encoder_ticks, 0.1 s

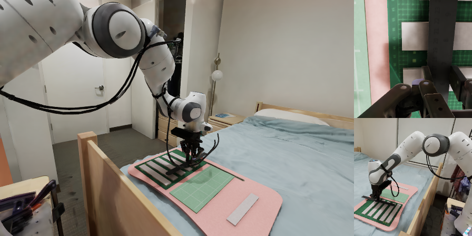R joints 1 50 5 -88 -4 137 0, 694 65 50, -2 1 -100, -14 99 2, 26. Camera 156 -421 458, 64 72 -26, 76 -65 7
2063,2612,2100,1044,2003,3602,2051,26

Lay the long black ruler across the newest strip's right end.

2065,2638,2092,1073,1995,3610,2052,0
